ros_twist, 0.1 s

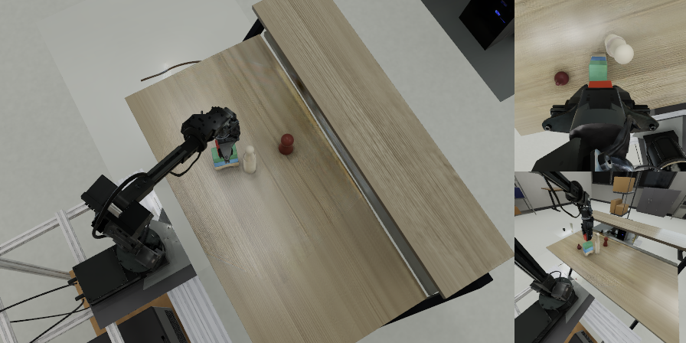R 264 109 135, 0 1 -100, -27 -96 -1, 29. Camera 150 -235 1105, 15 25 -96, 87 -49 1

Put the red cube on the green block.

twist: {linear: {x: -0.008, y: 0.000, z: -0.029}, angular: {x: -0.01, y: 0.04, z: -0.02}}
gripper: {position: 0.000}
